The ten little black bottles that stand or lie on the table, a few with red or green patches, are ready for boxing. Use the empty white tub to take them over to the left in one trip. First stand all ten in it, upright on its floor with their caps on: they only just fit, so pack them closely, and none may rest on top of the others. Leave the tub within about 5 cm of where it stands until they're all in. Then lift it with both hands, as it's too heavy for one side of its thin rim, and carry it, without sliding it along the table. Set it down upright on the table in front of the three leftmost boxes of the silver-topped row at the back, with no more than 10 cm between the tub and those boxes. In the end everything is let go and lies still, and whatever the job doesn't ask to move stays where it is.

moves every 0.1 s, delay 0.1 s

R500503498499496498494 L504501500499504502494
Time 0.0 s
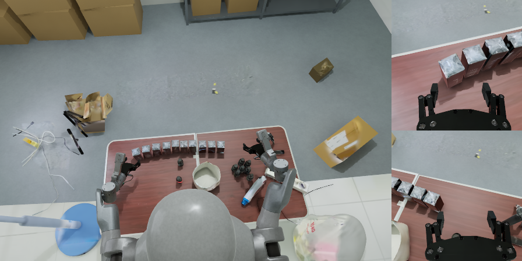C565 R567774360472562573593500536070e568764243 L405805348516557580598500481069e410760219

R499507496498492495494 L508501500498509503494
R500513494497487491487 L513502501496515506487
R499517492495482489487 L516502502495519508487
R500519490494481488487e551481497 L518502503495522509487
R501518490495480487487e553476498 L518502503495522510487
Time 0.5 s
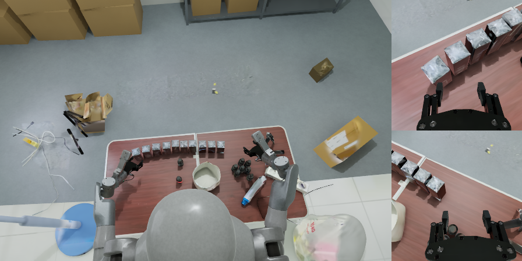C565 R565780357463570562581491559052e579760243 L414806348532565569588506454051e401756225

R503521489494479485487 L518501503495522510487
R501521490494480487487 L518500503495523509487
R501518492495480487492 L517500504495523509492
R501517492496480487500e537470512 L517500505495522509500
R501516492496480487500e537466515 L518500505495522509500
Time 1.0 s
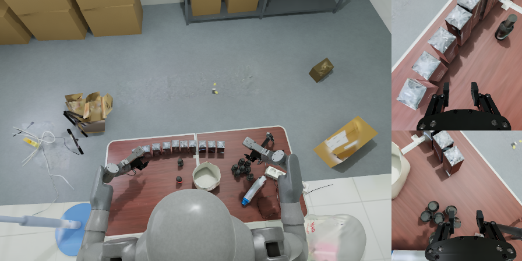C565 R565789352462582543553482583035e596751247 L423808348544577547564510424034e391749239

R505519491495479486500 L518500505496522509500
R501517492495479487500 L518500505496522509500
R501516494495480487500e515478523 L520500505495522509500
R500516494495480487500e514477524 L521499506495522508500e506482544
R503516495496480487500 L521499506495522508500e508479544
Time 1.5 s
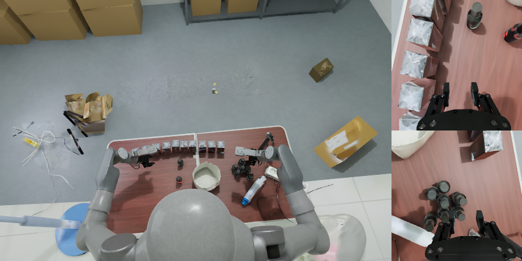C565 R566800346472594520509482598035e607738257 L434810348545588516522506403034e393743260

R501515495496479487500 L519499505495523509500
R500515495496480488500 L520499506496523509500
R498516495496480489500e499489524 L521499506501522508500
R498517495495480488500e499488525 L519500506506522508500
R502514497496481488500 L518502503507522507500e506485517
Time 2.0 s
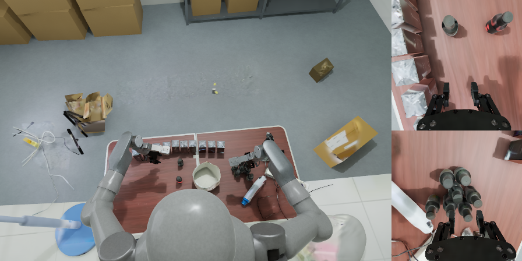C565 R567810342490599504469493595035e607734267 L444811350533594497480504402034e399736278

R499512499497483490500 L519501501507523507500e504484516
R498509499497488493500 L516500502508523508500
R499505501498492495500e500489514 L518501503508523507500
R500501502500496498500 L519502502507523506500
R502499502 L520501503508523506500e508484515
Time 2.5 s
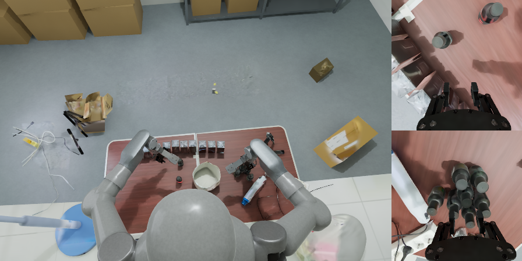C565 R566814341501600499451501587035e606730275 L452812351520598499441511420034e403731284

R501499501 L520501502508522507500e507481516
Re504487507 L517500503508523508500
Re505484508 L518501503508523507500
R505497504 L519501502507523507500
L519501502507523507500e512488512
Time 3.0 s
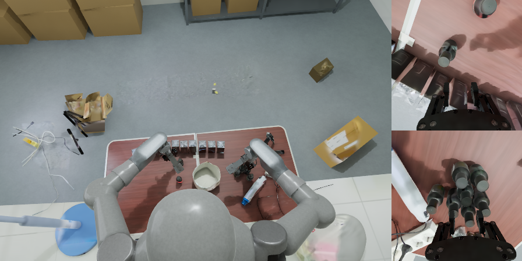C565 R567814341501600500450501587035e607727277 L460813353509599506415510448034e407726290

L520501502508523506500e512486512
R499501498e504486507 L517501503508523507500
Re504484508 L518501502507522507500
R504497503 L516501501506517505500
L512501501505513504500
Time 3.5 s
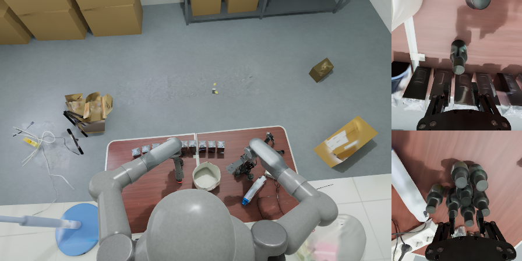C565 R566814341501600500450500587035e608724278 L470814354501598517401503489034e413722295

L506501500503508502500
L504500500501504501500
Re502489506 Le502494503
Re502490505 Le502494503
R503499501
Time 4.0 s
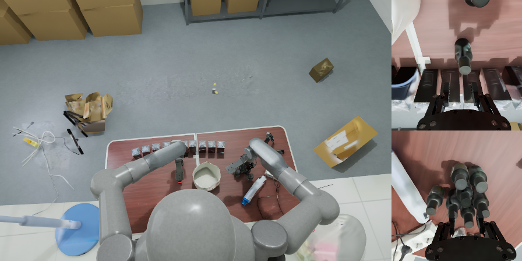C565 R566814341501600500450501587035e608722279 L472814355500598520400500496034e415720296

hold
R500502498
R499501498
hold
hold
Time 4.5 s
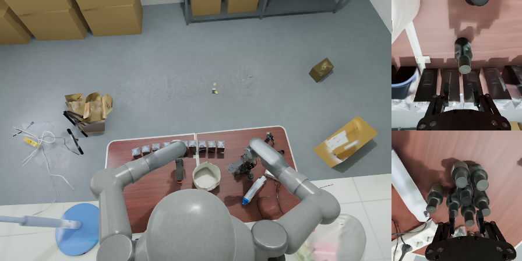C565 R567814341501600500451501587035e608721280 L472814355500598520400501496034e415720296

hold
hold
R498507500
R497514500
R496522498
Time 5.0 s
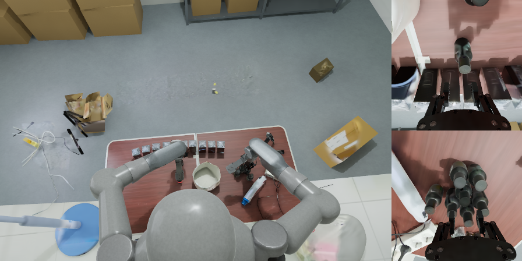C565 R566816342501600500451500587035e607722280 L472814355500598520400501496034e415720296

R495525497
R497522496e494503507
R498517497e495500507
R501508500
R499504500
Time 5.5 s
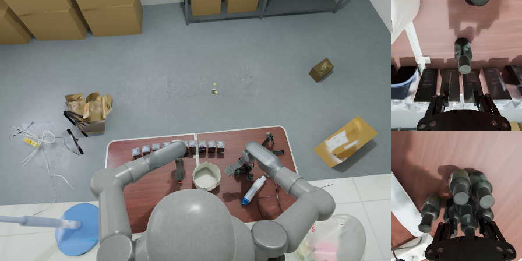C565 R565825341501600500451500587035e605724282 L472814355500598520400501496034e415720296

R499502500500500500494
R499501500499500500494
R499501499499500500487
R499500500500500500487
R499500500500500500487e500494504
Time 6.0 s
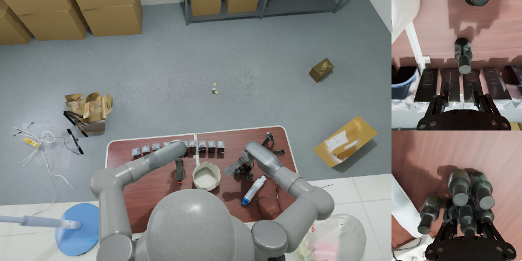C565 R565825341501600500451501587021e605723283 L472814355500598520400501496034e415720296

R499500500500500500488e501493505
R502489499500500499494
R503479499500500500494
R503467501501500500494
R504459501501500500504
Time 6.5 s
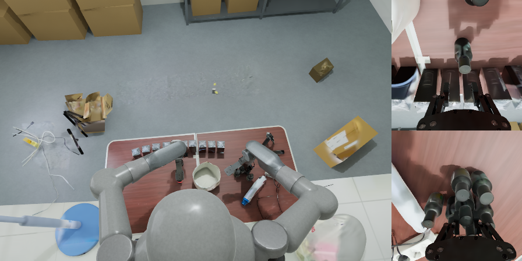C565 R566818340502600499451502587020e607719283 L472814355500598520400501496034e415720296

R500460501500491500500
R496464501499483499500
R486468499498478499500e500481510
R479471497498476499500e497480514
R473475496498475499500
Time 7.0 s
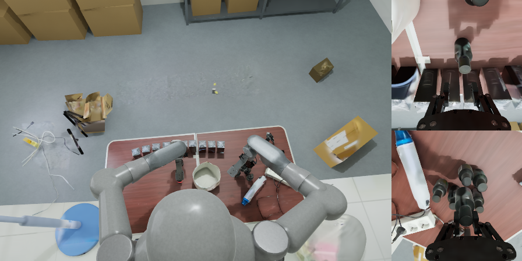C565 R562801338504600497427505568020e608711284 L472814355500598520400501496034e415720296

R468480494497475499500
R466486492497475499500
R464490491498475499500e484483524
R465492490498475498500
R465491492498475498500
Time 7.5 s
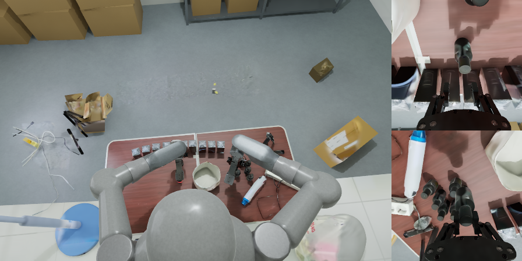C565 R545794334509599495405510529020e601706294 L472814355500598520400501496034e415720296

R465494491497475498500e475485526
R465495490497475498500e472484525
R465496491497475498500
R465497490497475498500
R470499491497478498500
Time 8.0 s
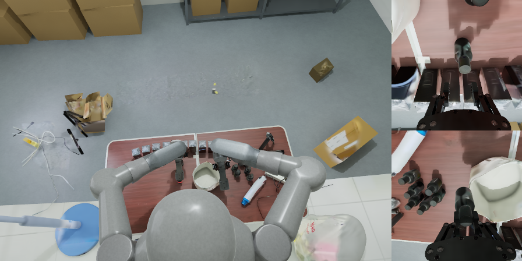C565 R527792328514599495402513483020e588701304 L472814355500598520400501496034e415720296

R474499492498480498500e471483517
R484499495498487499500e477479513
R492498499499493499500
hold
Re496492502
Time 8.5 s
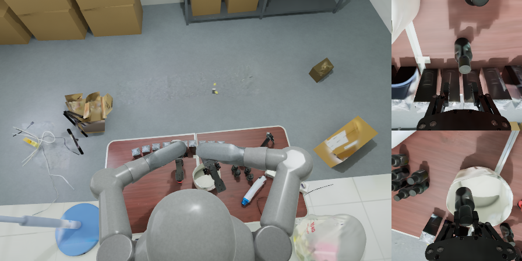C565 R518792326516599496408513462020e579697310 L472814355500598520400501496034e415720296

R502500500e497492501
R503499501
R502499500
R502500500
hold
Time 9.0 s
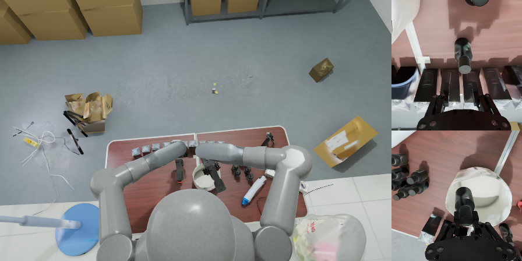C565 R519792326516599495408513462020e578696310 L472814355500598520400501496034e415720296

hold
hold
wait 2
R499509501
R498518503
R499531500e486506505 L498507498
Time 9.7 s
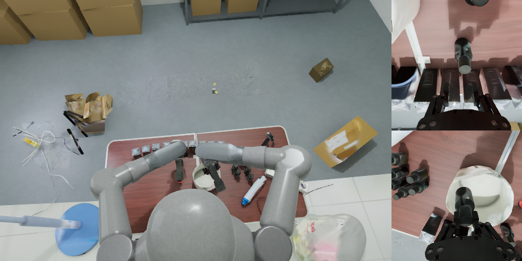C565 R518795327516599496408514463020e576697310 L472814355500598520400501496034e415720296

R500539498e484508505 L496513497
R503538499 L492520496
R502536498 L491524496
R503533495 L493521497
R504530494 L497516498
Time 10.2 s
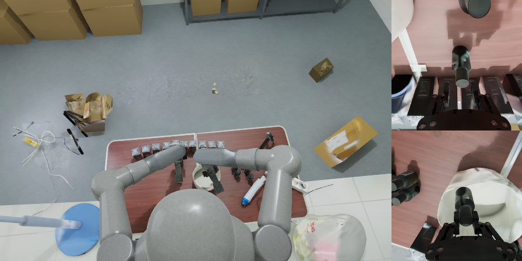C565 R518811327516599496408514463020e571703311 L470822353500598520400501496034e415723295

R505527493e494512500 L500509499
R505525493e495511499 L499506499
R505518496 L499503500501500500494
R502513496 L499501500500500500494
R500506498500499500514 L498501500500501501487
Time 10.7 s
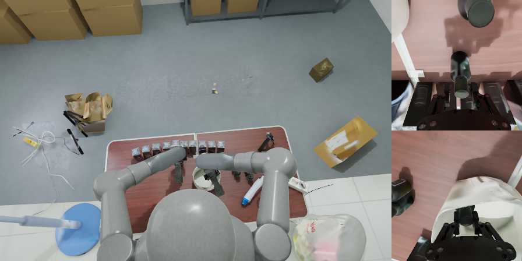C565 R520823326517599496408514463020e569708311 L470825353500598520400501496030e416725295

R500503498500499500508 L498500501500500501487
R501501498 L499500500500500500487
R501501498 L500500500500500500488
R499492499 L500489500500501500494
R497482500 L501479500501501500494
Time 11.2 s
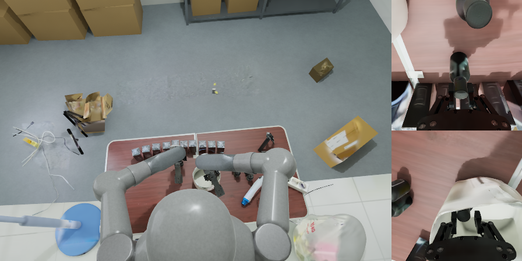C565 R520823325517598495409514462028e570707311 L470824352500598519400500497020e415723295

R499466505501502501506 L508461498502506498494
R503456508501503501506 L514450494502510496504
R526469518503506504500 L523446491503512496500
R545487525504509506500 L529448487503513496500
R558503525503511505500 L540454481503514495500
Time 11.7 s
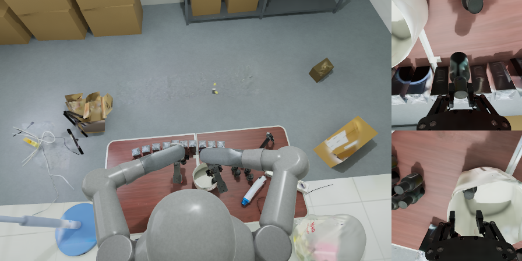C565 R529809331511599497405510470034e580700308 L479802348508597522401505515020e410715296

R556510524503511506500 L543460479503514496500
R552515521502511505500 L550470474503514496500
R548518517501510504500 L554477472503514496500
R534515511501506503500e516512485 L552490472503513496500
R524511506500504501500e511511489 L549499475503512496500e527498508
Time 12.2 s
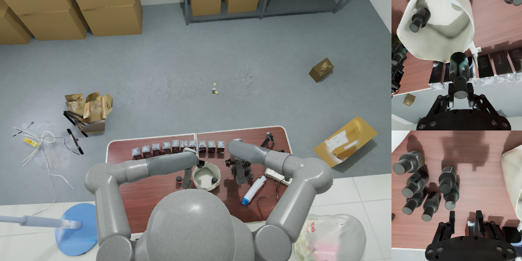C565 R552815343502600501401502486034e595701300 L504788337520595525408509538020e415711299

R509506501500503501500 L534508480501509497500e521500506
R503502500 L520511489502507499500
R501501499 L507508497501503500500
L503504497
hold
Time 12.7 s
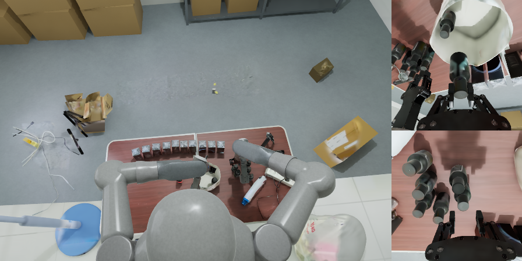C565 R554816344501600501401501488034e597703298 L514792332525594524413511547020e422712301

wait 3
R501506499 L499509500
R501512499 L498518499
R501516499 L498531499
R501518499 L499538499
R501515499 L499538498
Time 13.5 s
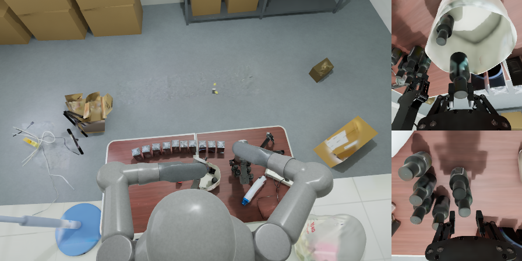C565 R554822344501600502401501488034e596706298 L513803332525593525413511548020e423716300

R501512499 L500535497
R500507500499500500494 L502531498
R500503499499500500494 L503530497
R500500499500499500487 L504526498e508520492
R500500499500499500487 L504524497e507519492
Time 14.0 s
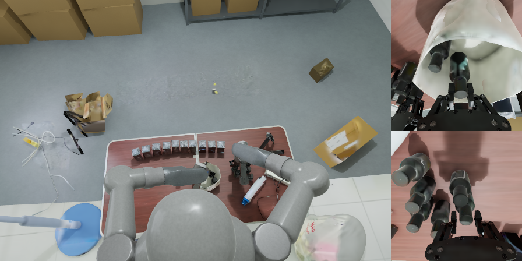C565 R554825344501600501401501488025e595708299 L514818332525594525413510548020e427724298

R501500499500500500487 L504517497
R501500500500500500488 L502511498
R500490501500500500494 L500505500499500500514
R500480502500500500494 L500501500499500500508
R499467506500500500494
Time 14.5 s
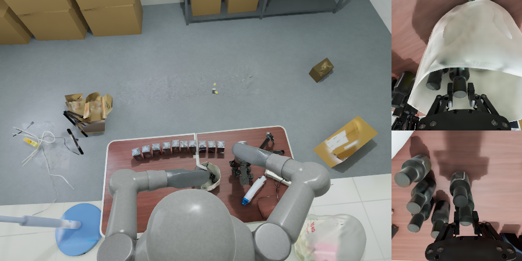C565 R555822343501600500401501488020e596706298 L515824331525594524413511548029e429728296

R498459508501500500504
R488453507502503501500e510485494 L499489499e493502498
R479452504501506501500e507487496 L497479499e488498499
R462457501501507501500 L487467498501497500506
R451462501502507500500 L477459498501495501506
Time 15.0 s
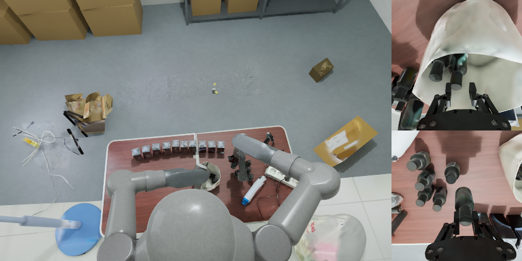C565 R547801344501600500400501497020e597699298 L513816330524594524412510546030e423727295

R441470498501506501500 L458470499502490501500
R439476498501507501500 L442485500503486502500
R441485497501507500500 L434499497502485504500
R443491497501506500500 L435504496502485504500
R459498498501504500500 L439512495502486504500
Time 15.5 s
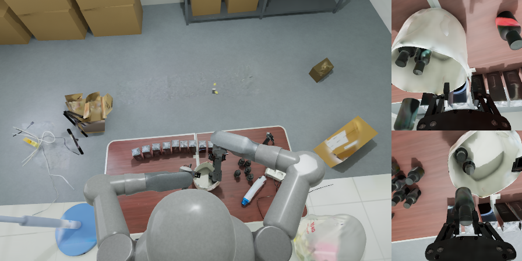C565 R521791341501600500401501510020e587696306 L489808329515594532404505528033e407724291

R472503498500502500500e475492512 L443518495502486503500
R487503499e484486507 L460519495501490502500
R497498503 L475518496500493502500
R501498503 L490510498500497501500
L495505499
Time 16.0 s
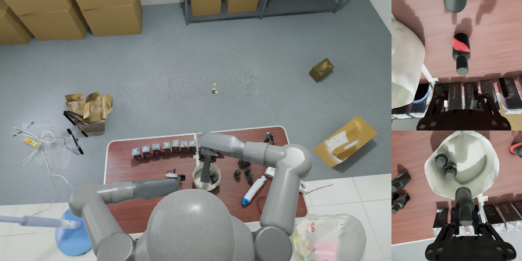C565 R511792340501600500401501513020e577694310 L469815327505593536401501510033e396725283

L498501500
L498501500
L498501500
L498501500
hold
hold
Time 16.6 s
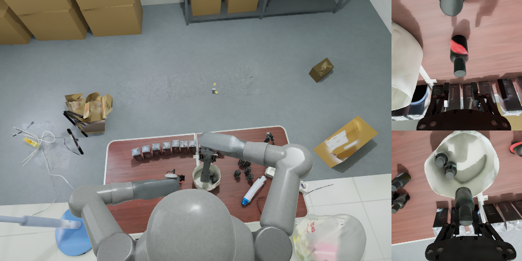C565 R511791340501600500401501514020e577694310 L469816326504593536400501510033e395725282

hold
R501509501
R502518502
R503533499 L500506499
R501542497 L500512498
R501542495 L501516497
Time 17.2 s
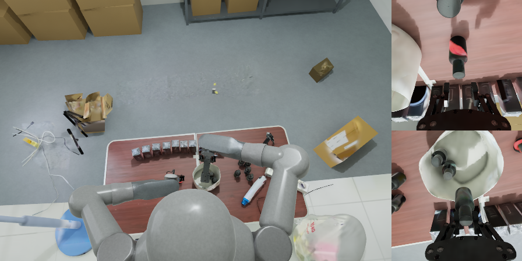C565 R511802342501600501401500514020e575698311 L468818326504593536400501510033e396726282

R501538496 L502517498e507503504
R503534497 L502514499e507502504
R505532495 L501510500
R506529495 L502505500500500500494
R506527495 L502501499500500500494
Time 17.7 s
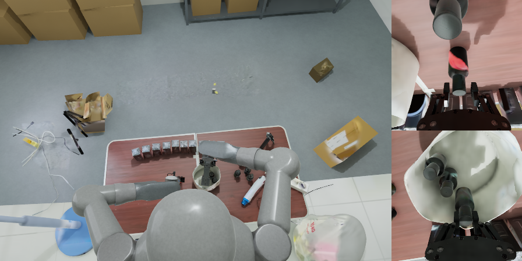C565 R513818341501600501401500514020e571707311 L468824326504593536400500510032e398727283

R504520496 L502499500500500500487
R502513497 L501499500500500500487
R501507498500500500514 L502499500500500500487
R501503498500500500508 L502499500500500500488
R501502497 L502488500500500500494
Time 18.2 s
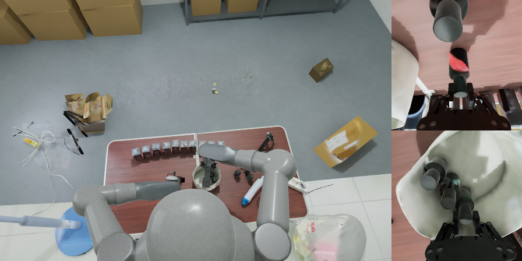C565 R513824341501600501401500514029e570710310 L468824326504593536400500510020e398726283

R502502498 L502477501500501500494
R502491498 L508460504503505500494
R501481497 L513448505505509502504
R507465499500499500506 L523443506505512502500e505469518
R514455499500497500506 L531443509505513502500e513467522
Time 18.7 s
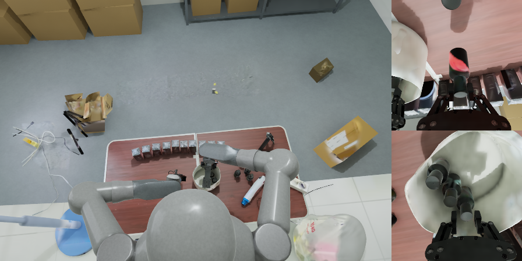C565 R515817339501600500401501513030e575707309 L473805326505592539402497521020e399720287

R537469498501494500500 L541450512506514502500
R555488496501491501500e548490477 L550457512507513502500
R566504491499491500500e549500472 L553477511506512502500
R562511490499492500500 L554493510505512502500e549485522
R557516489499492500500 L539502508503508501500e539484517
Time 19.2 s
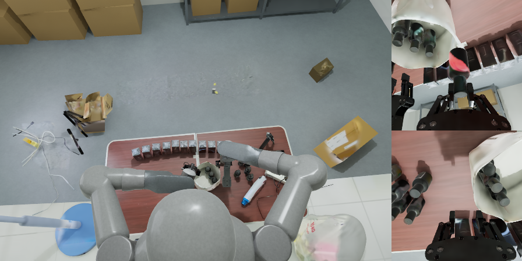C565 R540811338500600502400500497034e593700301 L497790332511588545410489542020e411711298

R554517489499493500500 L525504506503505501500
R539514491499495499500 L510504503
R527511493499497499500 L504501500
R512506496e506505493 Le504489503
R506503497e504505495 Le504489503
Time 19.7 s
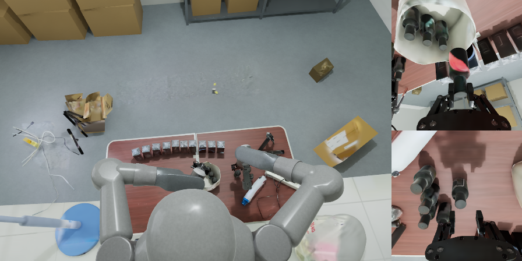C565 R557816336501600501401501488034e602701294 L503791333512588547412488545020e421708302

L500498501
hold
hold
hold
hold
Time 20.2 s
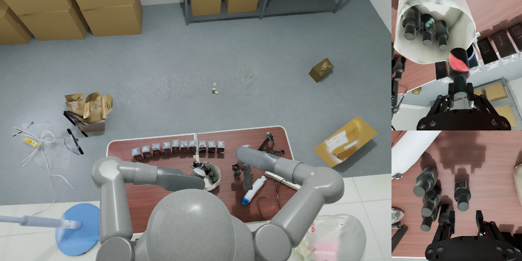C565 R557817336501600501401501488034e603702293 L503790334512587547412487546020e421706302

hold
hold
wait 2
L500509499499503501500
L500518499499506502500
L499531501500504502500
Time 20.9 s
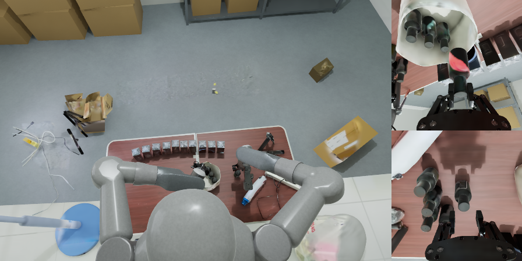C565 R557817336501600501401501488034e603702293 L503794333513588546414487550020e422707302

L499540500
L499540499
L499536499
L501532503
L502530505
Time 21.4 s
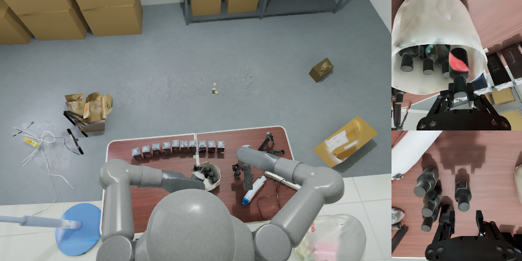C565 R557817336501600501401501488034e603702293 L503812334513588545415487550020e426715301

R500506499 L503526507
R501512498 L503524508
R500516498 L502517506e502517494
R500517498 L500512502e498516493
R499515498 L499506500500500499514
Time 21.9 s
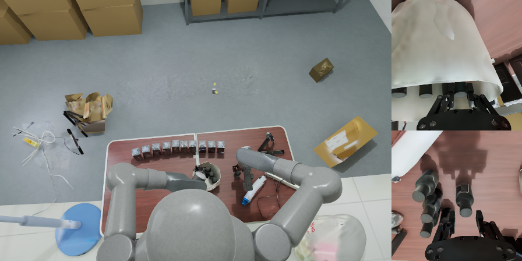C565 R558821335501600501401501488034e602704294 L505822337513588545415486551020e429721299

R499512498 L499502501500500500508
R499507499500500500494 L499500502
R499502500500500500494
R498500500500500500487 L500490499
R498500500500500500487 L501479497e490499499
